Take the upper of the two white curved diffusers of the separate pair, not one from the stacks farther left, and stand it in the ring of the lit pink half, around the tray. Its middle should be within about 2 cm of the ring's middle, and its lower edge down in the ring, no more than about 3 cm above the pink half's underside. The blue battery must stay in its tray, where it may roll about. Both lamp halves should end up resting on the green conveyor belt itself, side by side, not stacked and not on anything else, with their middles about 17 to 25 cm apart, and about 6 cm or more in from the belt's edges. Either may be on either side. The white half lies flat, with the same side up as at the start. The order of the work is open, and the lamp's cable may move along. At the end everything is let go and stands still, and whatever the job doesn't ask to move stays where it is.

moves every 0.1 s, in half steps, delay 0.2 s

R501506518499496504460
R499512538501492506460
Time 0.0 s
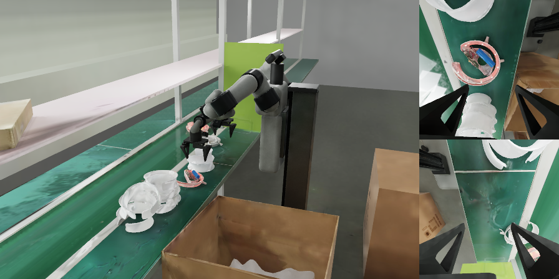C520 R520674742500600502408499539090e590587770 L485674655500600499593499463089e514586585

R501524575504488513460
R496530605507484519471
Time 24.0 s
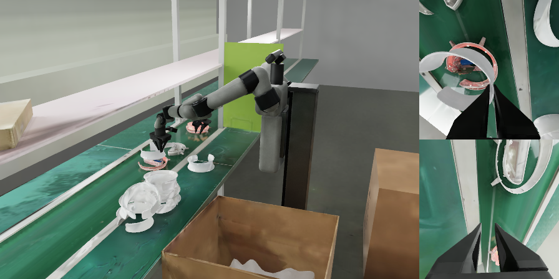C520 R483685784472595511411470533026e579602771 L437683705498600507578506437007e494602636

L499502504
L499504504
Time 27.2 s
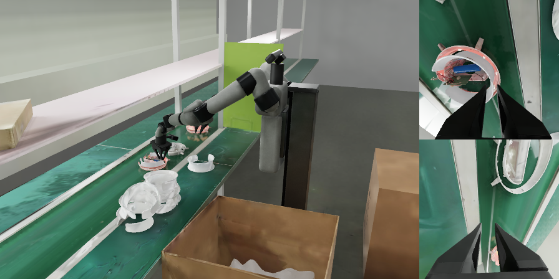C520 R483685784472595511411470533026e579602771 L437693706496599509576509436020e495608638

L541452473
L524464476
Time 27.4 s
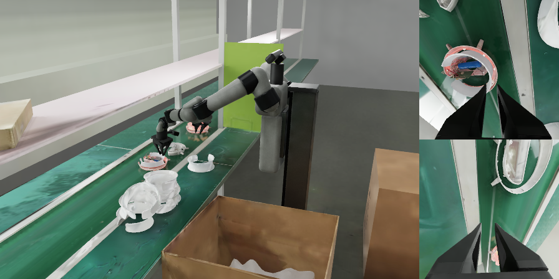C520 R483685784472595511411470533026e579602771 L440686705495599510576510436020e494604633

L509482481
L506496487
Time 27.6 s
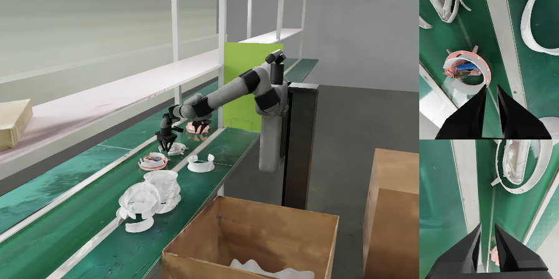C520 R483685784472595511411470533026e579602771 L444682704495599510576510435020e494600629

L501500492
L501500494
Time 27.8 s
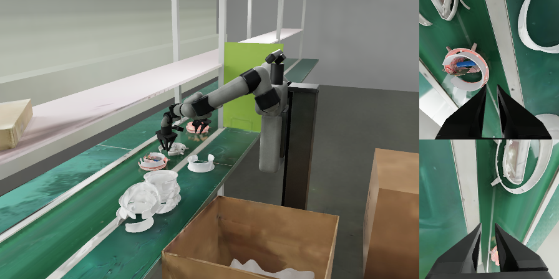C520 R483685784472595511411470533026e579602771 L444680703495599509576510436020e494599627

L501500494
L501500494
L501500494
hold
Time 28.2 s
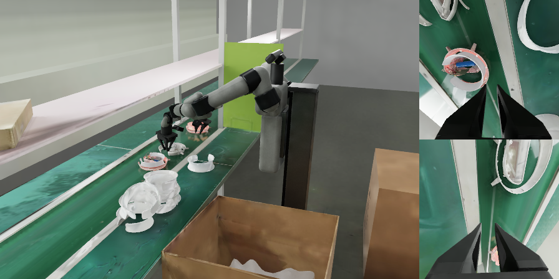C520 R483685784472595511411470533026e579602771 L445680702495599509576509436020e494599627

hold
hold
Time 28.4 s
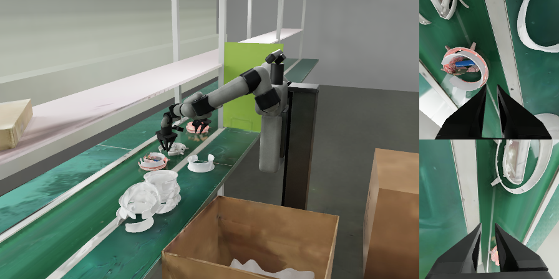C520 R483685784472595511411470533026e579602771 L445680702495600509576509436020e494599627

hold
hold
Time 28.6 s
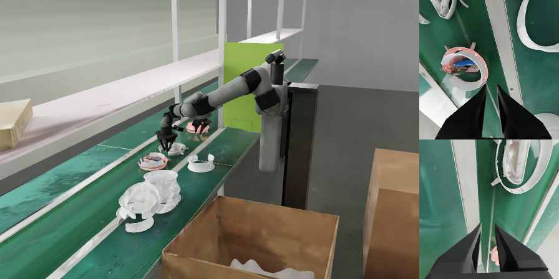C520 R483685784472595511411470533026e579602771 L445680702495600509576509436020e494599627

hold
hold
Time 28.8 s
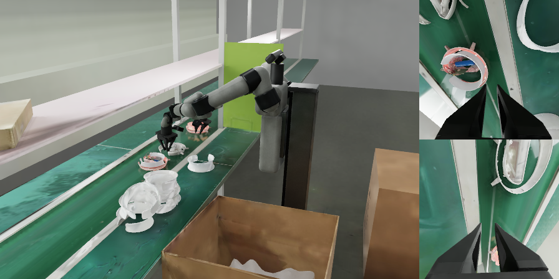C520 R483685784472595511411470533026e579602771 L445680702496600509576509436020e494599627

hold
hold
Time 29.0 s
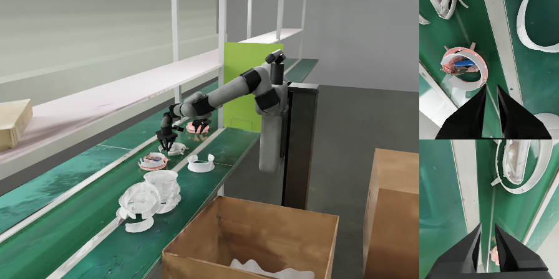C520 R483685784472595511411470533026e579602771 L445680702496600509576509436020e494599627

hold
hold
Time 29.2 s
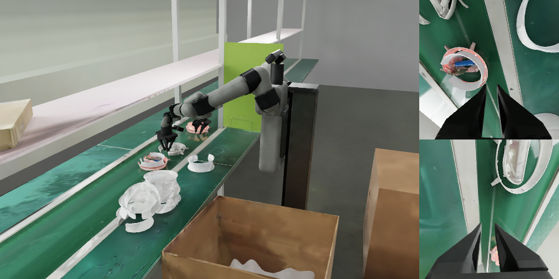C520 R483685784472595511411470533026e579602771 L445680702496600509576509436020e494599627

hold
hold
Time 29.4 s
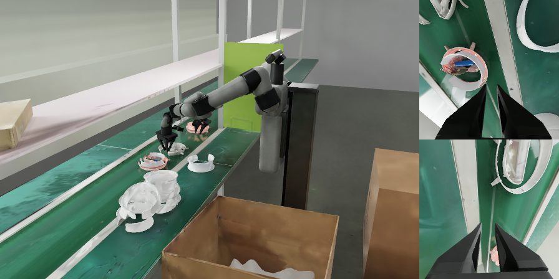C520 R483685784472595511411470533026e579602771 L445680702496600509576509436020e494599627

hold
hold
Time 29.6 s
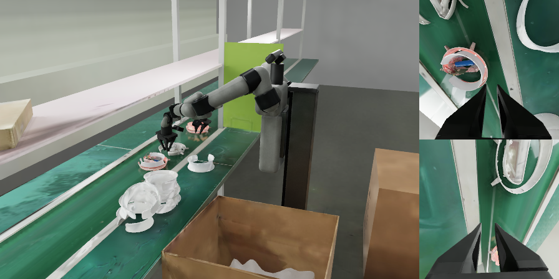C520 R483685784472595511411470533026e579602771 L445680702496600509576509436020e494599627

done
